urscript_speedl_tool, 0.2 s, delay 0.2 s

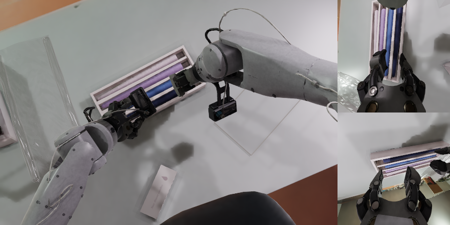R 43 1210 336, -34 94 1, -84 -29 -46, 60. L -81 1221 263, 44 72 53, 55 25 -80, 33. Camera 1288, 0 98 21, 100 0 0

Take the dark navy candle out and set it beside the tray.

speedl(in_tool([0.000, -0.009, 0.016, 0.00, 0.00, 0.00]), a=5) # right
rq_move(128) # right
speedl(in_tool([0.011, 0.009, 0.023, 0.00, 0.00, 0.00]), a=5) # left
rq_move(187) # left
